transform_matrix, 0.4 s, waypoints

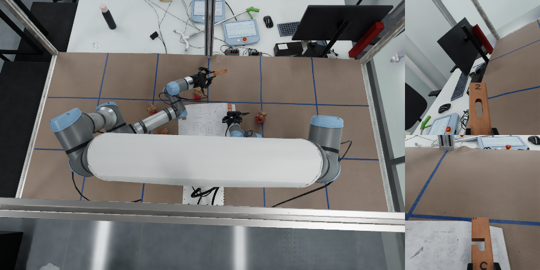R 472 -173 55, 74 4 -68, 6 -100 1, 27. L 659 -39 276, 54 -77 -34, -76 -27 -59, 27. Camera -181 -4 1635, 30 1 -95, 3 -100 -1
right matrix: 0.674 0.064 0.736 0.472 0.053 -0.998 0.037 -0.173 0.737 0.014 -0.676 0.055; gripper: 0.027
left matrix: -0.358 -0.762 0.540 0.659 -0.579 -0.272 -0.769 -0.039 0.733 -0.587 -0.344 0.276; gripper: 0.027

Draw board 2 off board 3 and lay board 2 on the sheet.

right matrix: 0.676 0.063 0.734 0.472 0.053 -0.998 0.037 -0.174 0.735 0.014 -0.678 0.055; gripper: 0.000
left matrix: 0.279 -0.726 0.629 0.601 -0.529 -0.662 -0.531 -0.036 0.802 -0.184 -0.568 0.160; gripper: 0.000
